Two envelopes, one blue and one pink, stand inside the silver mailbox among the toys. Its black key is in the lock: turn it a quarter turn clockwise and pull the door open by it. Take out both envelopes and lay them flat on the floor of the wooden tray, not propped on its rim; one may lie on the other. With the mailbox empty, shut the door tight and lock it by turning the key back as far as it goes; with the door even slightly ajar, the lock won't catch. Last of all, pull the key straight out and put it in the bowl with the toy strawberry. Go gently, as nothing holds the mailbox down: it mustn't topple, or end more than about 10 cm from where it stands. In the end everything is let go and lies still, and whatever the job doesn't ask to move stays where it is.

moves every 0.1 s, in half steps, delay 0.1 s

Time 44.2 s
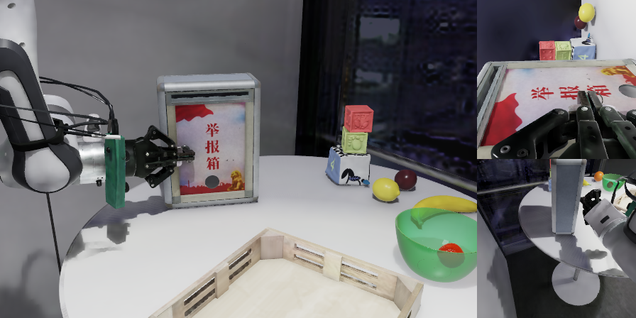C522 R477585467591513539486599498006e411479373

R497508492492502548494
R495508495492502548494
R495508495491504550494
R495508497491504550494
R496508499490504548494
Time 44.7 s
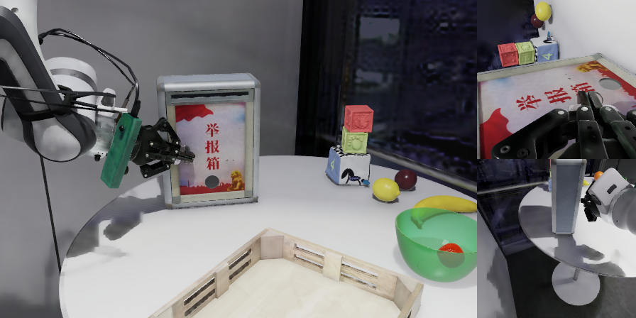C522 R476586466582542538457590493006e411472363

R496508501492504548494
R494508503492504548494
R494508503494504548494
R495508505494502548494
R497506505494502546494
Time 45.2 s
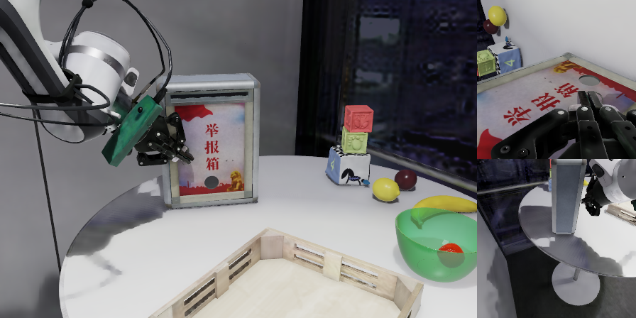C522 R475587466566567534432572489006e413470358

R497506505493502542494
R497506505495502540494
R497506507496502535494
R497506507496502535494
R499506506496502535494
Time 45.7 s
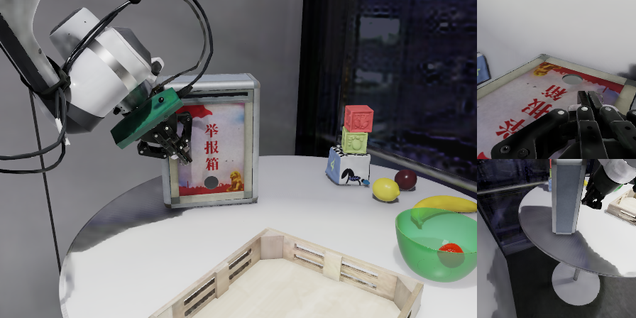C522 R474588465547583531416552486006e416470355

R499506506496500537494
R499506506496500537494
R499506506495500540494
R497506509493502544494
R498506511492500546494
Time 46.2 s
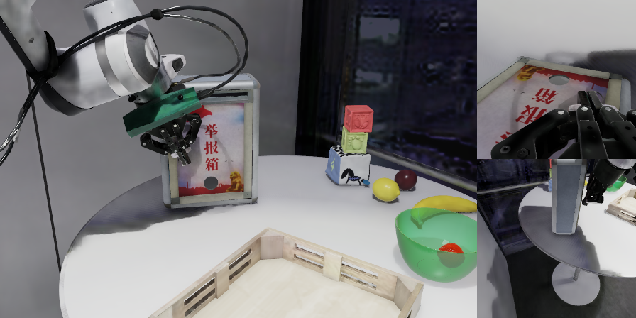C522 R474588464527592529407532485006e421471352

R498506513491498550494
R498506513492490546494
R500506512493482542494
R504506501496472533494
R508506488497466527494
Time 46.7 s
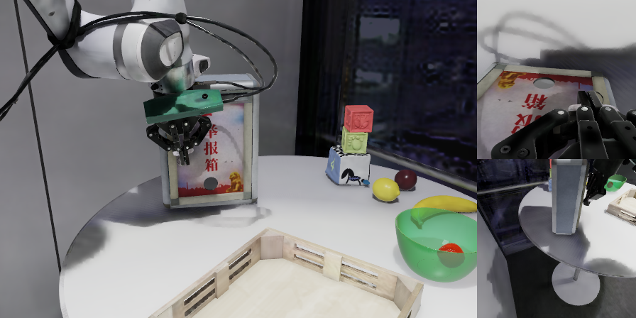C522 R473588463504597523403509478006e429474349

R515506479497464519494
R519506470498462514494
R523506468500462512494
R525506467500460512494
R529506469500460512494
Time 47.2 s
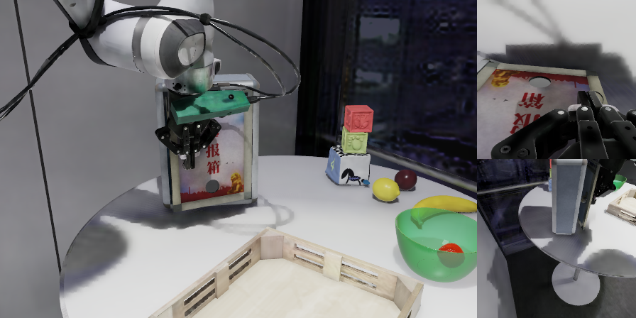C522 R476588457493598520411503455006e435477345

R529506470500460512494
R530506474502460512494
R530506476502460512494
R533506478502460510494
R535506478502460510494
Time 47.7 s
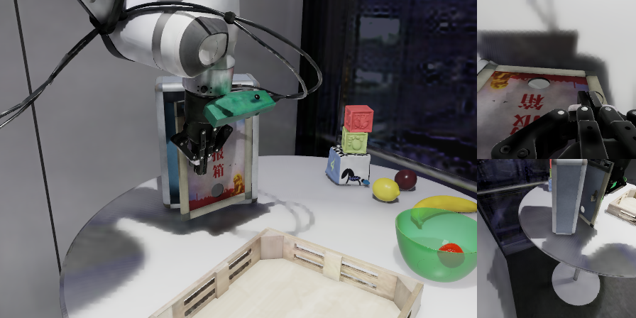C522 R482588450488598516425502434006e439479341

R537506479500458510494
R539506481500458510494
R542506483500458510494
R542506485499458508494
R544506486499458508494
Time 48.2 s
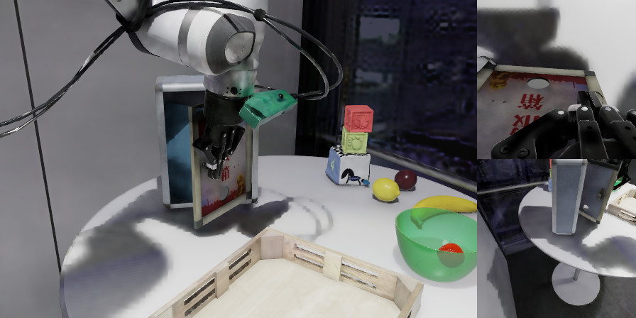C522 R490588445484598512444501417006e443483339

R545506488499458508494
R547506490500458510494
R548506494500458510494
R548506498499458508494
R551506501499460508494
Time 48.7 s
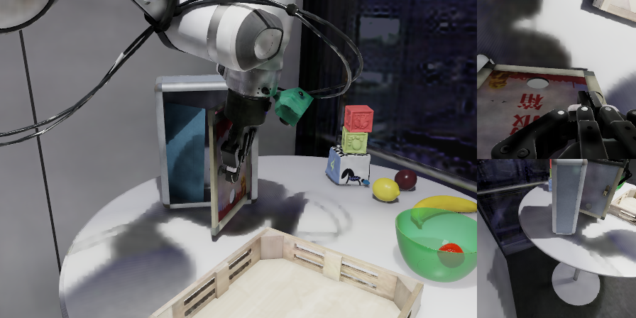C522 R498588441481598507468500405006e449489339

R551506503499460508494
R554506505499460508494
R556506508499458508494
R557506510499458506494
R555508513497460507494
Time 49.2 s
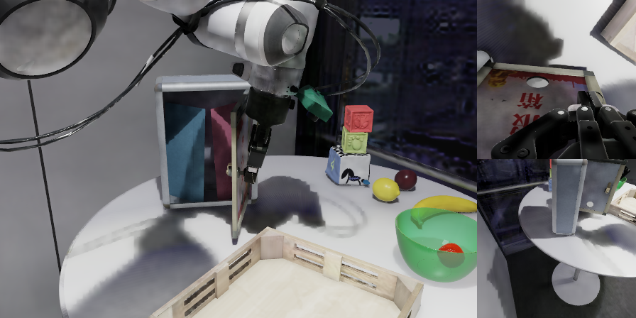C522 R507588441479598501494500400006e453497344

R551508515497464507494
R539508513499474508494
R535508514499480508494
R531510513499484508494
R526510512499486506494
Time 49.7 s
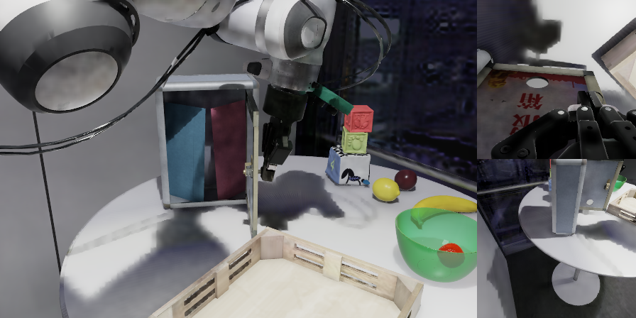C522 R515587442479598496514499401006e455505351

R524512510499488506494
R516512509499492506494
R516512507499496506494
R516512507499496506494
R516512507499498506494
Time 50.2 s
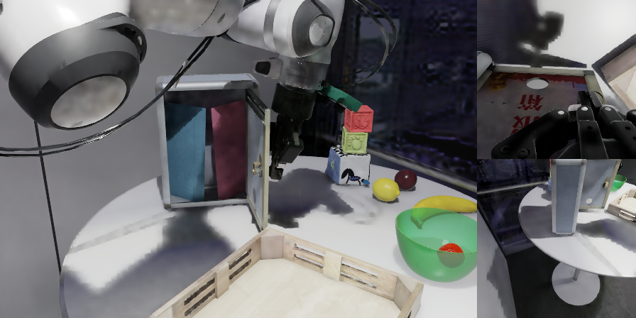C522 R518587444480598495521499402006e455509356

R511512504497498507494
R507512503497500507494
R502512502497500507494
R500512500499502506494
R500512498
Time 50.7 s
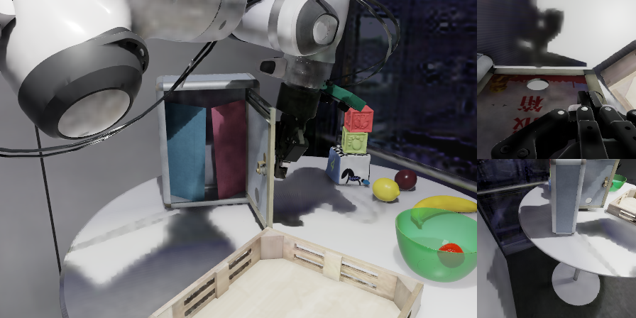C522 R520587445479598495522499403006e455513359

R500512498
R500510498
R498508500
R498508500
R498508500
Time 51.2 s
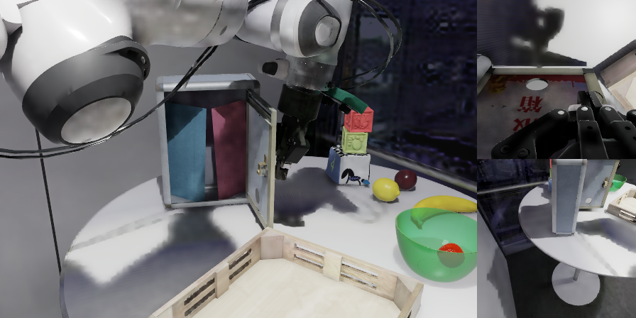C522 R520588444478597494522499402006e455515361

R498506500
R498506500
R498506500
R498506500
R496506501
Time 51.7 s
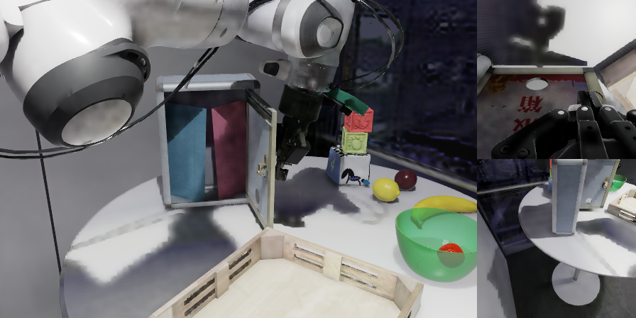C522 R520588444477597494522499402006e455515361

R496504503
R496504503500500500524
R496504503500500500524
R496504503500500500524
R500500500500500498515
R504492499500500498506
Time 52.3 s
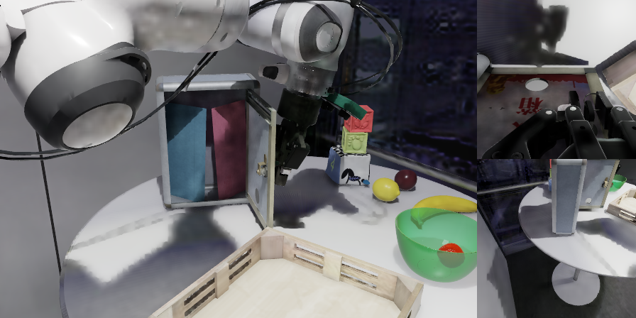C522 R519590444476597494522499402027e455516361

R506488499
R504488499
R504488499
R502490498
R502492498
R500496498
